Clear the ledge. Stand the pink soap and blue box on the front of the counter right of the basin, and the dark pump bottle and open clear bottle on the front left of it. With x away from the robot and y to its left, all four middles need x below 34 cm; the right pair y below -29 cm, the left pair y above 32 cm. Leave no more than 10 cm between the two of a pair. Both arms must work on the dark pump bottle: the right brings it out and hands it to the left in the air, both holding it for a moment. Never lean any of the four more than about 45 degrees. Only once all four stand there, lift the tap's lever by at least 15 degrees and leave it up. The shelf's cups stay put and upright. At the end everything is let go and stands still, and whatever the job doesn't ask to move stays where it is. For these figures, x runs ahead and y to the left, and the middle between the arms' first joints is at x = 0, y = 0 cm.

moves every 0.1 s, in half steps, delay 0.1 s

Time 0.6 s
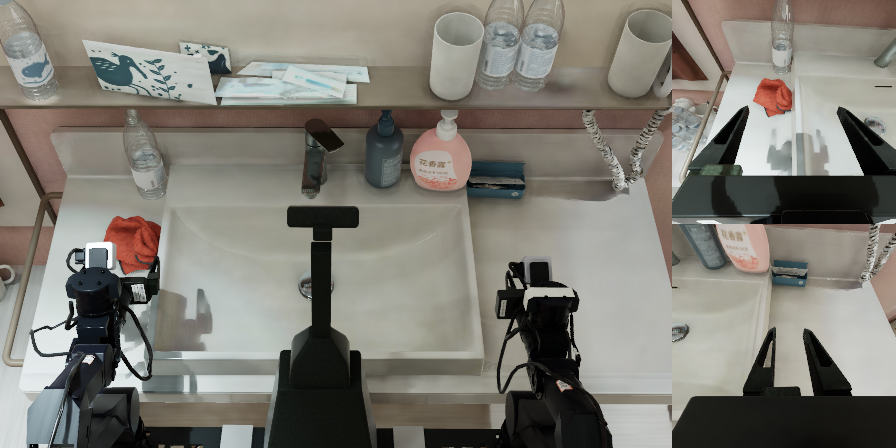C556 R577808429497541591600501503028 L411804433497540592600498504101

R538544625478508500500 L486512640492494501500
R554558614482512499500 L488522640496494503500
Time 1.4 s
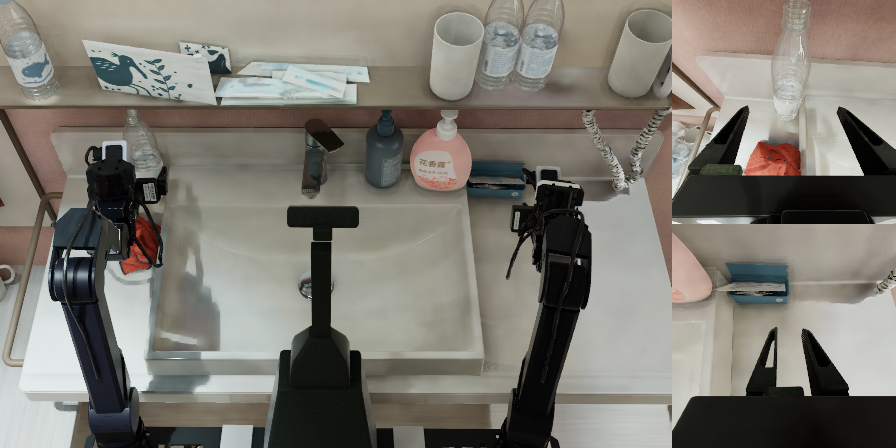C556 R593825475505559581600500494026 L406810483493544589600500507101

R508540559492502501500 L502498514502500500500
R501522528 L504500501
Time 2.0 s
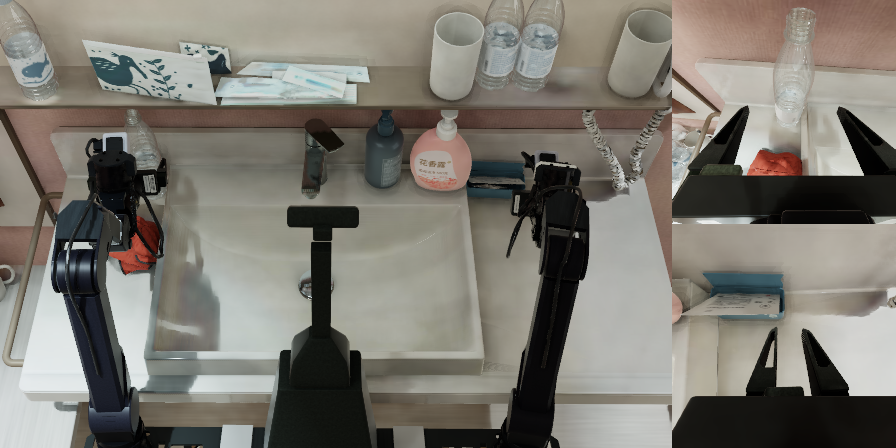C556 R595831485506562578600500493026 L406810486492543590600500508101

L504502499
L502504500
L502504498
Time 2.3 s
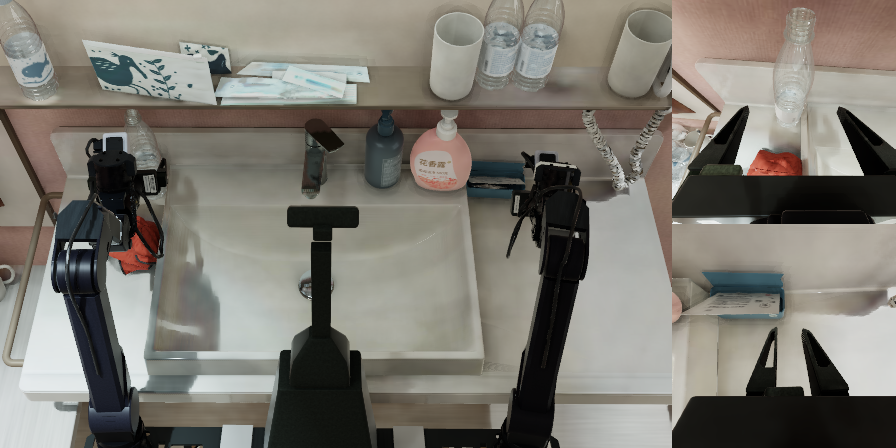C556 R595831485506562578600500493026 L406809486492543590600500508101

L502504498
L502504500
L502504500
L504502499
hold
L502504498
L502504498
L502504500
L502504500
L502504500
L502502500
L502502500
L504504497
L504504497
L502504500
R499520518 L501512518
R498538535502502500500 L502522538
R501558553 L502534559
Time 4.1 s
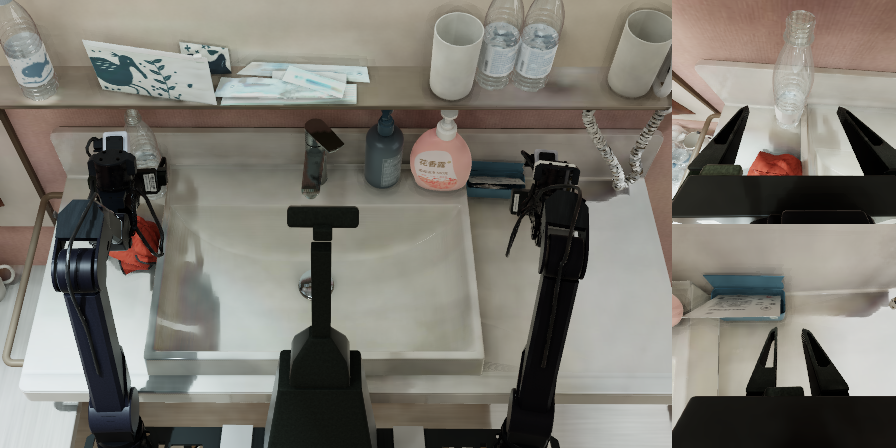C556 R595832487506562579600500492026 L406810488492543590600500508101

R503568562 L500540569
R506554556 L501534565
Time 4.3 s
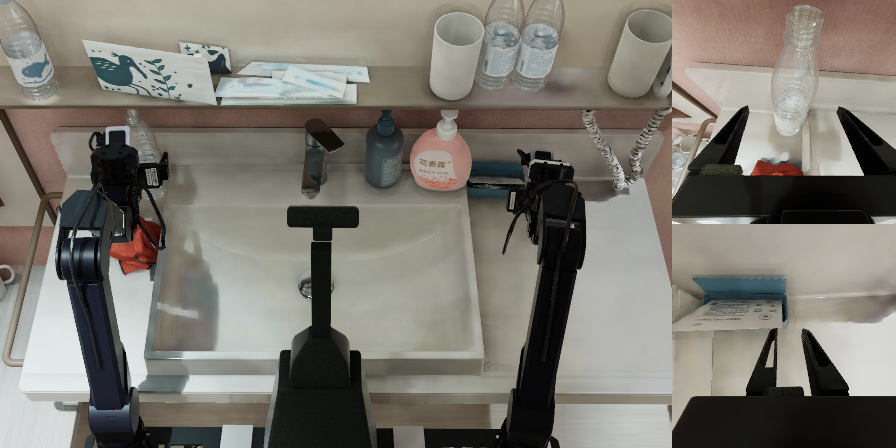C556 R595837492507562579600500492026 L405813494492543590600500508101

R503542542 L502530559
R503528532 L502524546
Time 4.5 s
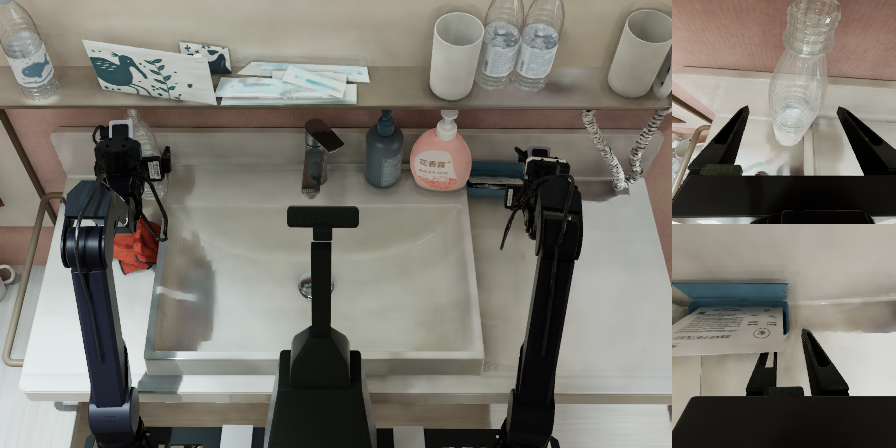C556 R595843497506562578600500492026 L405816500492543590600500508101

R503522530 L504520538
R503516518500500500474 L505512519498500500460
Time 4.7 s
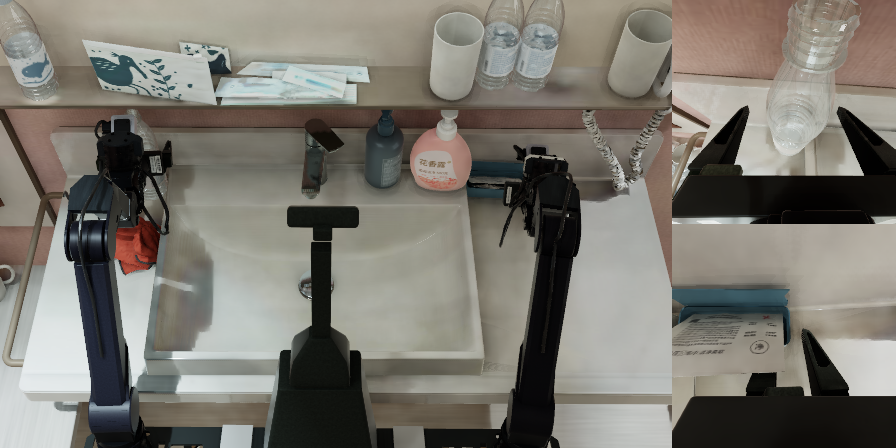C556 R596844501506562578600500492026 L405818505493543590600500508101

R501510506498500500474 L503506506498500500460
R500502500500500500487 L502502500498500500460
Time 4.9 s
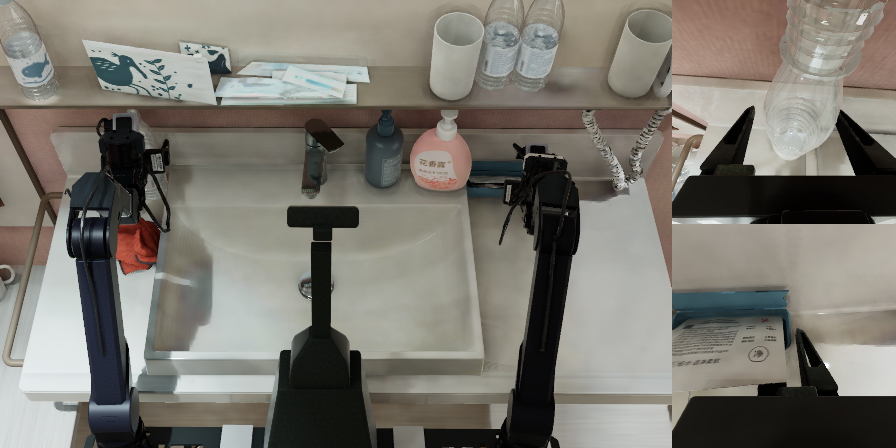C556 R596846502506562579600500492009 L405820506493544590600500508077

L504500501500500500460
R506488489 L504500499500500498460
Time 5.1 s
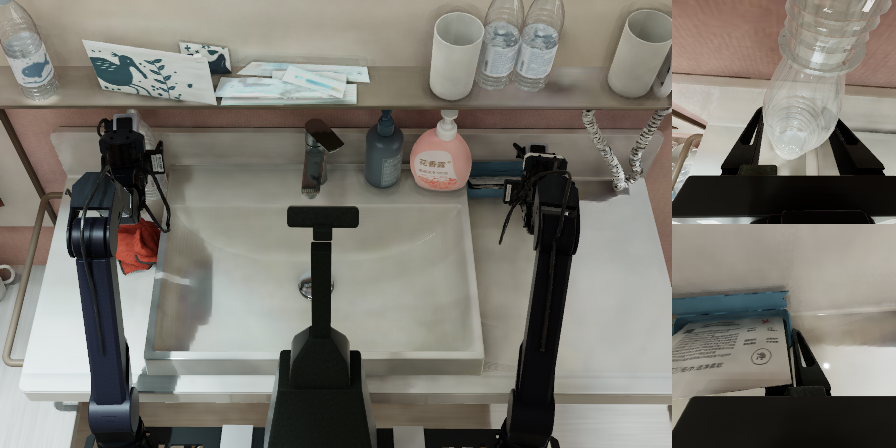C556 R596845502506562579600500492005 L405820506493544589600500508063

R508474476 L502502500500500498460
R514466465 L502502500500500500460
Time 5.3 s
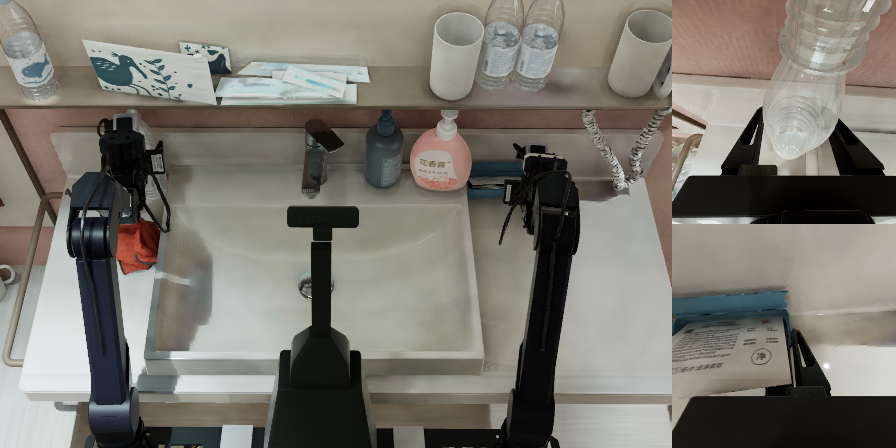C556 R596845501506562578600500492004 L405820506493544589600500508063

R520454462500502500496
R514466477
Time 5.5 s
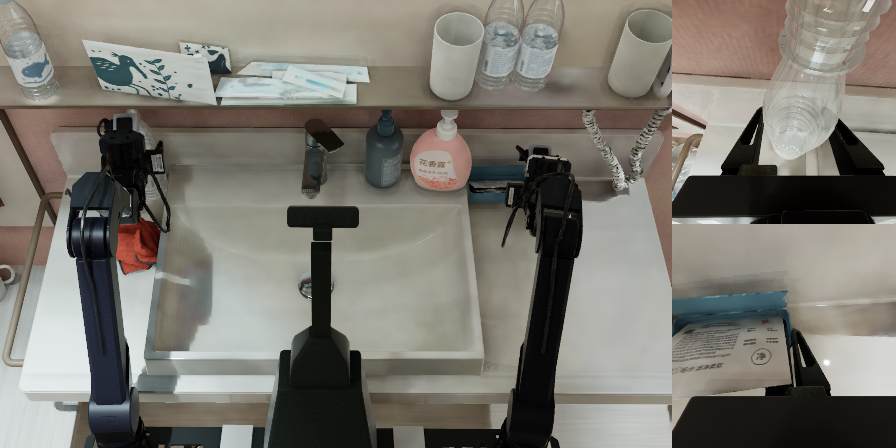C556 R597843498506563577600501492004 L405820506493544589600500508063

R505482495
R502496500
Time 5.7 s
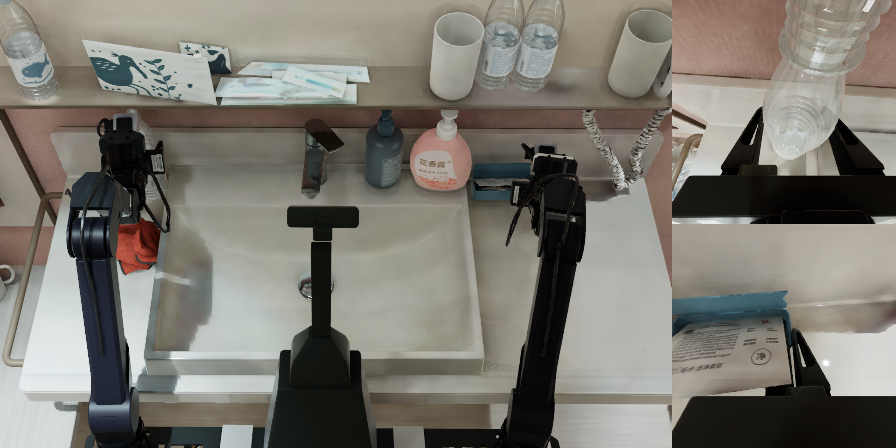C556 R598839496507562578600501491004 L405820506493544589600500508063

hold
hold
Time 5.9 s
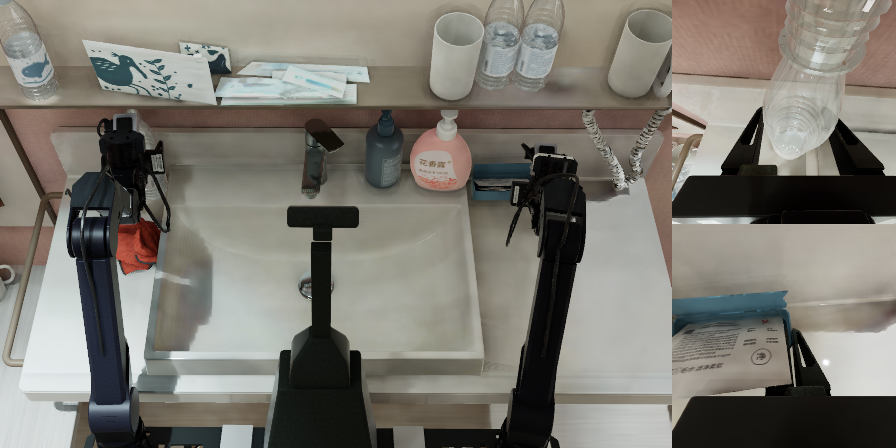C556 R598839496507563578600501491004 L405820506493544589600500508063

hold
R512496474502496498496 L493468497504500499490
R519494448502492498496 L483434495508500501490
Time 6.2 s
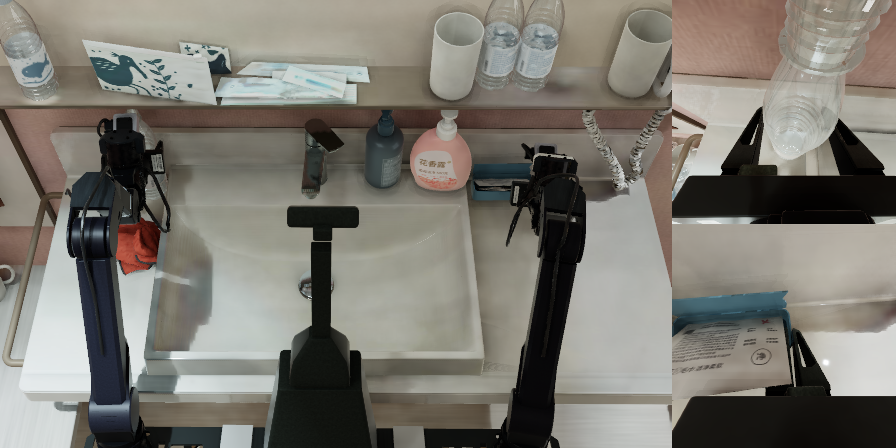C556 R598839496507563578600501491004 L405820506493544589600500508063

R537490406500490500496 L440436472508496501490
R545484383502488500496 L399440456513490502490
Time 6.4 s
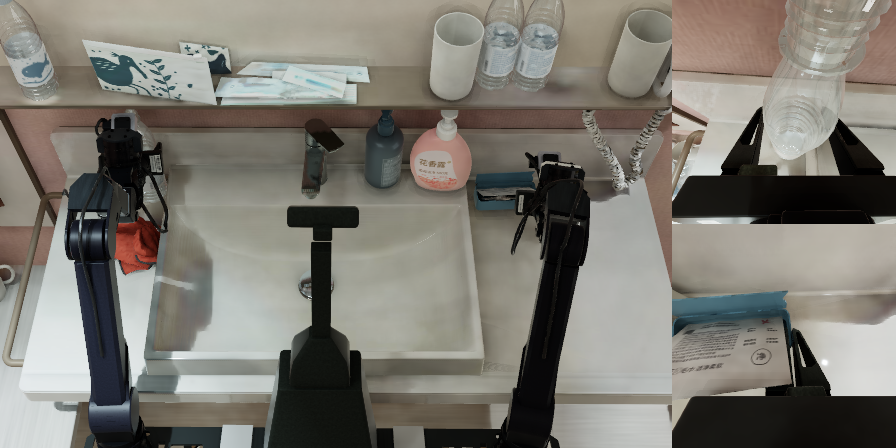C556 R599840489502563578600501497004 L403818504494545589600499507063

R550488368500488498496 L376454438509484505490
R546492364500488498496 L381464431505484503490
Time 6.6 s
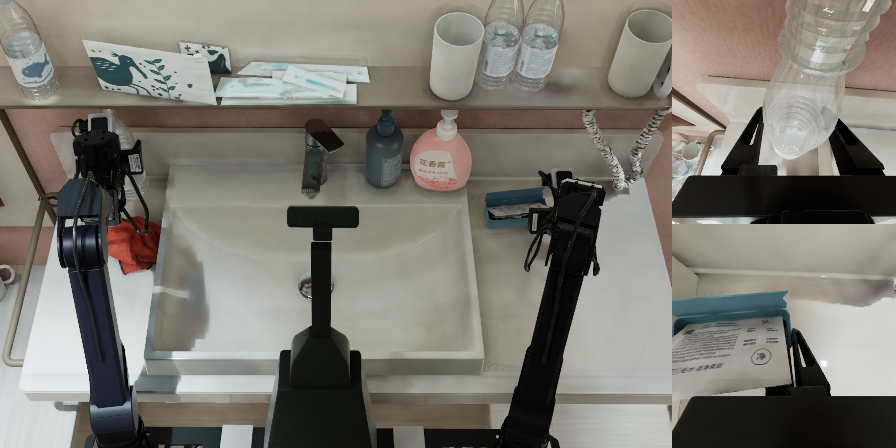C556 R604838478498563578600501503004 L393813499491543590599499511063

R543498363500490500496 L406456415505486503490
R541504363500492500496 L426446399507488505490
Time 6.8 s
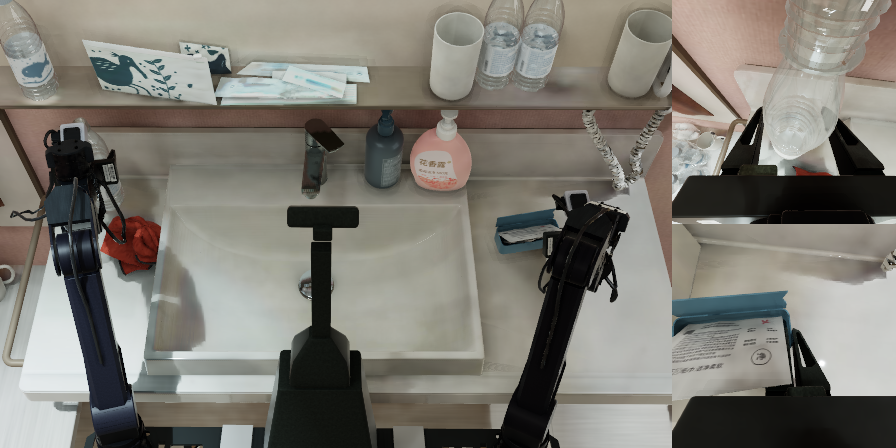C556 R608838465493563578600500509004 L383812492487544589599499515063

R539510363500492500496 L452452384505492505490
R537514364498492500496 L463460379505492505490
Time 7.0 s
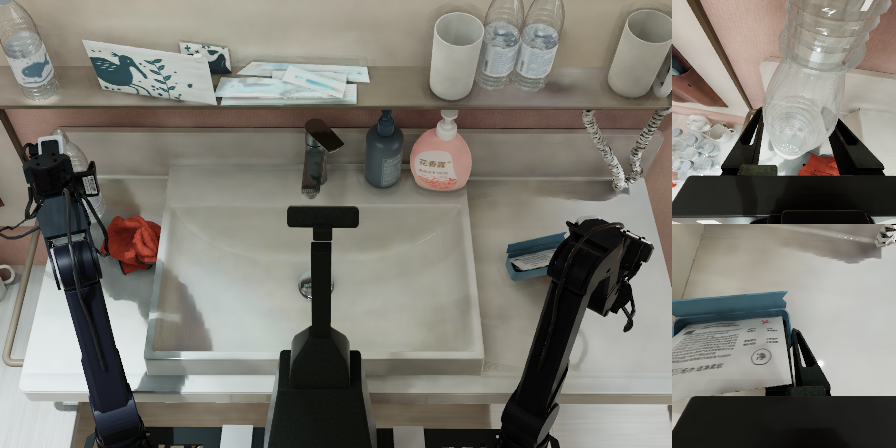C556 R611838452489562578599499515004 L377809481484544589598500518063

R532528389496496503496 L480482374505494503490
R524536417497502505496 L492496371503494504490
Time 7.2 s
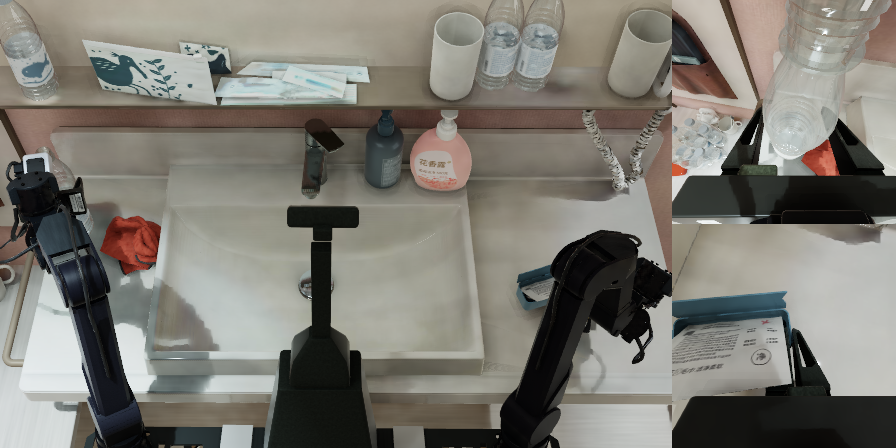C556 R615839439486562578598497520004 L374807469482543588598500520063

R510542454 L499524399
R500542478497504507497 L498544429
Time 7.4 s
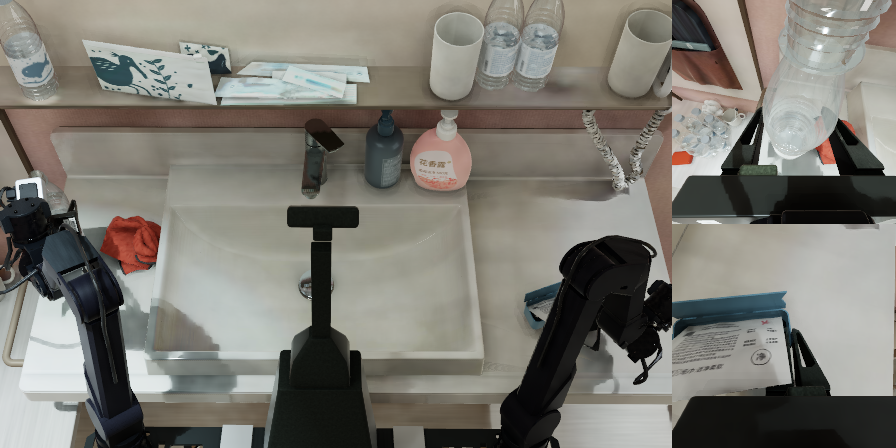C556 R617842433486562577598497521004 L374808458481543588598500521063

R497524492499500504519 L498550466
R497512496498500502519 L498548486
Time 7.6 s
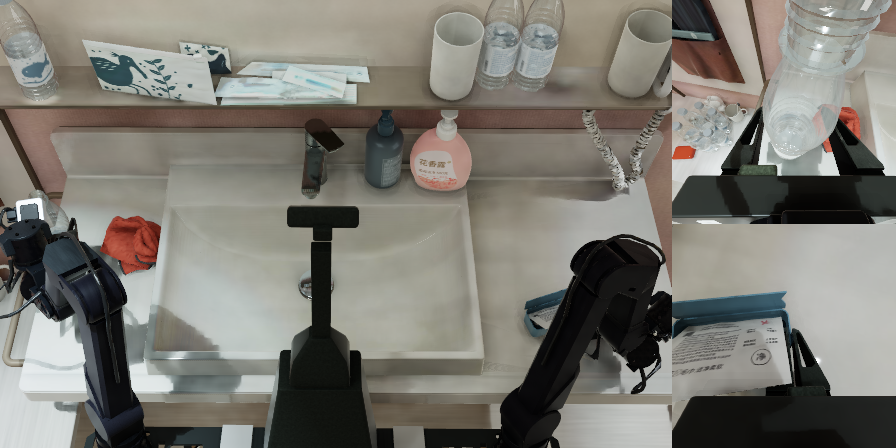C556 R617845431485562577598499520006 L374813452480543588598501521063

R500504498498500500513 L499538494500500500490
L503534493498500498490
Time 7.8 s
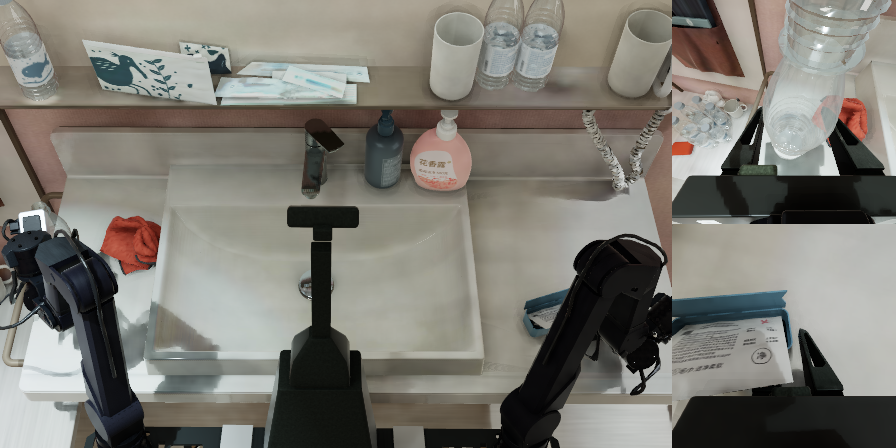C556 R617846431485562577598499520020 L374818451480543588598500522063

L501518496498500498531
L500506498498500498531
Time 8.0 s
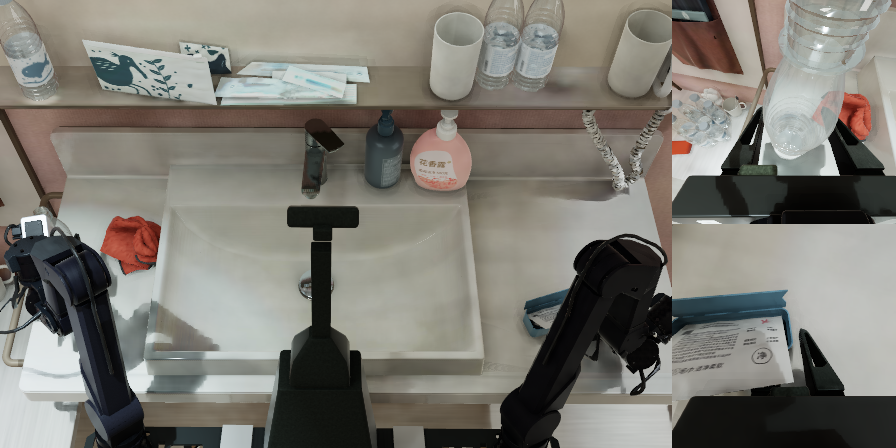C556 R617846431485562577598499520021 L374820450480543588598500522065

L500502498498498498525
L500502498500498500506
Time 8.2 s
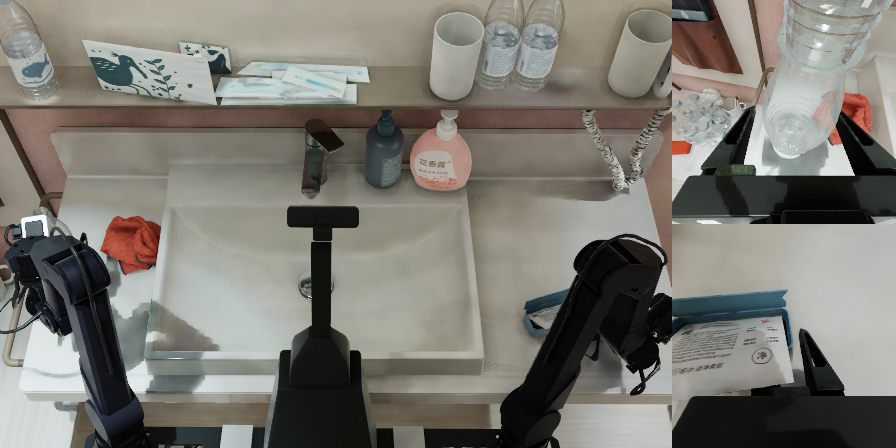C556 R617846431485562577598499520021 L374820450480544588598500522086

hold
hold
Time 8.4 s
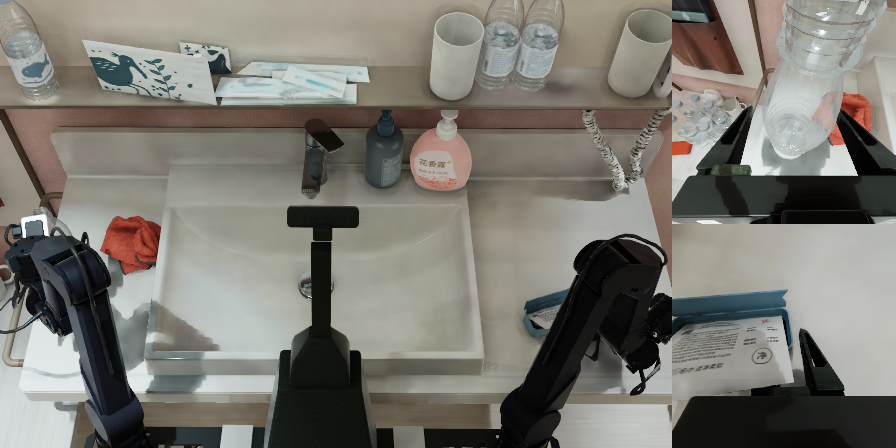C556 R617846431485562577598499520021 L374820451480543588598501522091

L502506498
L501506496
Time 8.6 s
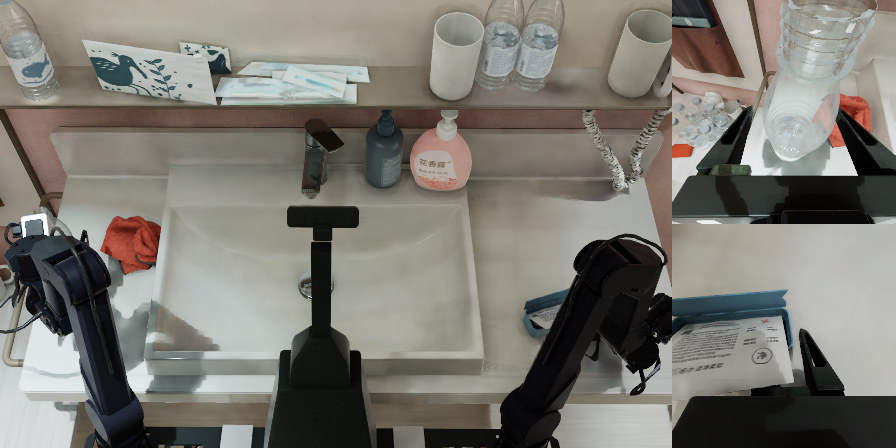C556 R617846431485562577598499520021 L374819451480542589598501521091

L500504498
L500504498
